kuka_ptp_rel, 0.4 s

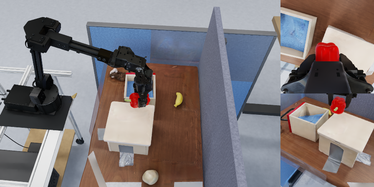R joints -2 12 -1 2 78 -26, 348 -9 161, 0 1 -100, 40 -92 -1, 44. Camera 430 -474 834, -10 58 -81, 99 16 -1

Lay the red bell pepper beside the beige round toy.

PTP_REL {A1 -1.90, A2 0.74, A3 0.11, A4 0.01, A5 -0.91, A6 -2.07}
GRIP(0.0)
